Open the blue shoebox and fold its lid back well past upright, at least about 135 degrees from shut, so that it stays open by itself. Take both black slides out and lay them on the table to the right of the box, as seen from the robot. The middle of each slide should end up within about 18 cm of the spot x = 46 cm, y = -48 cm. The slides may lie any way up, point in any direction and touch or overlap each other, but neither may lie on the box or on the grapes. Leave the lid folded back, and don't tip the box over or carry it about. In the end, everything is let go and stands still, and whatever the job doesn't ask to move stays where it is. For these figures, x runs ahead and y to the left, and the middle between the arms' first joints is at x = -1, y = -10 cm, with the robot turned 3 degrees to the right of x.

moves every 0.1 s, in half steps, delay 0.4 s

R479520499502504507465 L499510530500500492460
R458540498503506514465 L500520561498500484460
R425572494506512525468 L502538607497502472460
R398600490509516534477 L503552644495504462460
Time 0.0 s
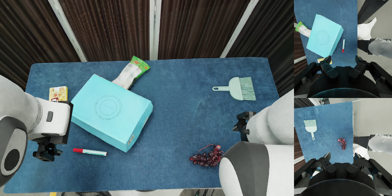C567 R552646276501600502496502400085e548565156 L430647283503600503497503400085e422564164

R381618485509520539486 L502566671494504458460
R375626482508522541495 L500574687491506458460
R375626480506524542500 L499576694491506458460
R377626481506524542500 L499576699492506459468
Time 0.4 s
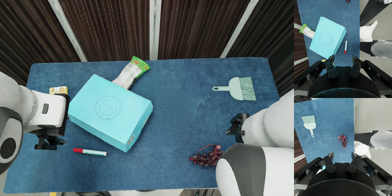C567 R546650276493600504493504400060e549564156 L430648290512599504498505400057e421562171

R379624484506524542500 L501576701495506459478
R381626485506524542500 L504574698494508458488
R385628489508522541500 L512576692494510458500
R390632493505520538500 L516578691494510455500
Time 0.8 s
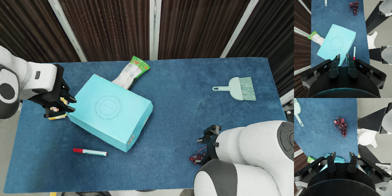C567 R527667275473596512483507402050e554563159 L430656313535594502498503400017e420557200

R390640502506520537500e390476738 L527582688495510453500
R380650512509524537500e327492734 L537588683496510452500
R367656525513526538500e289512727 L548590672496510455499
R352666532515528542500e266534728 L557588663496508455499
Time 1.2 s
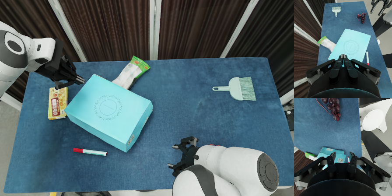C567 R509682273452585520470506405050e562559174 L432665339554584500498502400001e422564232

R355660538518528539500e273548712 L552574633498508462499
R366652543518526534500e287562695 L544560610498506468499
R405628544517520519500e326560654 L527534573500506477499
R448600542513512504500e372552610 L512512545500504486499
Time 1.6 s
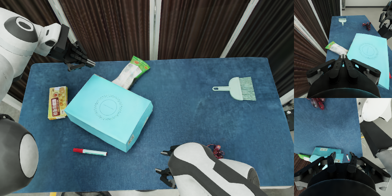C567 R499693270441577523463500407050e556557193 L437676363571570498496500400001e420582259

R485566533508506497500 L503498525500502492499
R496530527506504497500 L502490516497500494499
R499510518 L502490510497500494499
R499502513 L503494506497500494499
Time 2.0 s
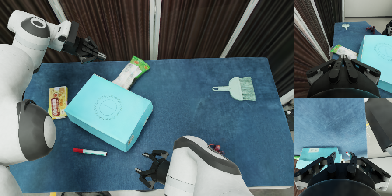C567 R482707272431564533454497411050e536560212 L444687376580560495493501400001e416601272

R499502507 L501500504
R500502503 L503504503
R499504499 L501504501
R499504499
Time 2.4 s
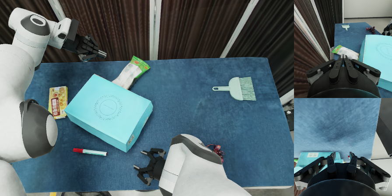C567 R481713275432565535453499412050e528564219 L444685378581559495493501400001e415605274

R500504497
hold
hold
hold
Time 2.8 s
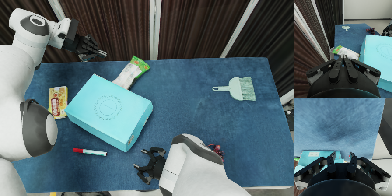C567 R481713276433564537452500412050e528564219 L444686379582557494493500400001e415606274

hold
hold
R485506507500500500460 L497500497
R471512513500498500460 L493500496
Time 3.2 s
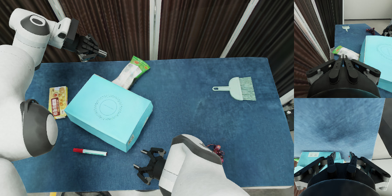C567 R481713276433564537452500412050e527564219 L444686379582557494493501400001e415607274

R458520521500498500460 L493500496
R451526522499498499462 L496500496
R445526522499498499471 L497502494
R442522522499498499480 L499502496
R442514522496500499489 L499502496
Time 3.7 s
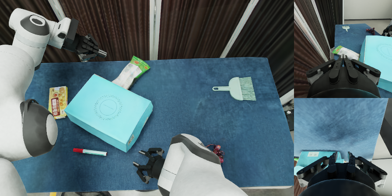C567 R479713277432564537452500412033e526565220 L444686379582557494493501400001e415607274

R445510522 L499502496
R458486512494502497500 L499502496
R469464501494502497500 L499502496
R477434495494502497499 L499502496
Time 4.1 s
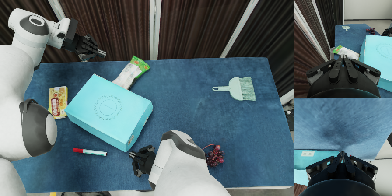C567 R472715280432563537453501412002e521567222 L443686379582557495493500400001e414607274

R481406490494504500499
R487376493
R493356493
R503346500
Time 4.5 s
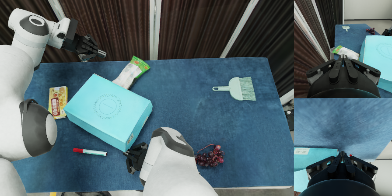C567 R467715282432564537454502411002e519568222 L443686379582557494493500400001e414607274

R511340505
R521342515
R527346524
R535356533
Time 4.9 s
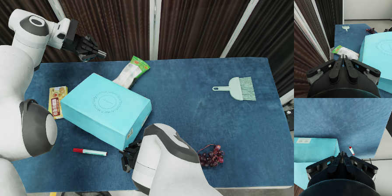C567 R464702283433565537453502412002e527563215 L443686379582557494493500400001e414606274

R542364543
R550374554
R553382563
R558394573
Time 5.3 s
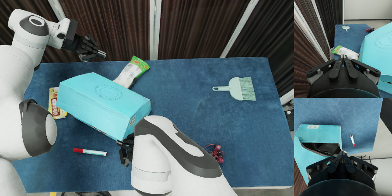C567 R465682287433565536454501411002e540558205 L443686379582557494493500400001e414606274

R561400581
R564412592
R564420601
R566432608
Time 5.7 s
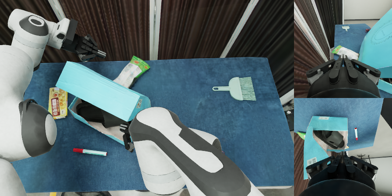C567 R470665296432565535455500411002e550556199 L443686379582557494493500400001e414606274

R567444615
R567462620
R567478626
R559492618
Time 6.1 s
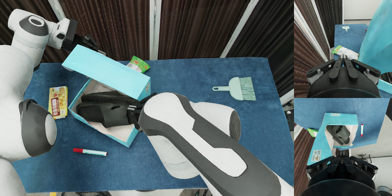C567 R478654309432564535454500411002e554556198 L443686379582557494493500400001e414606274

R551500605497502494499
R544504570498502493499
R539502540 L504498501
R548500505 L510514507
